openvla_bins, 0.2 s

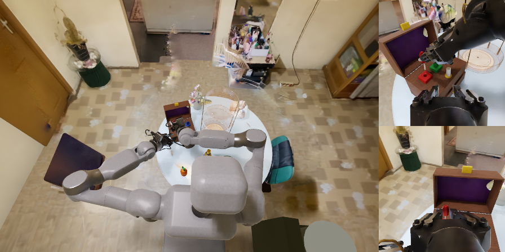R -103 -25 1329, -31 -28 91, 91 -36 20, 15. L -99 66 1320, 47 -23 86, 79 54 -29, 31. Camera 1331, 0 -48 -88

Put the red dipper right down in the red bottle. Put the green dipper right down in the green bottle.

127 130 132 128 128 128 15 127 133 130 128 128 128 93
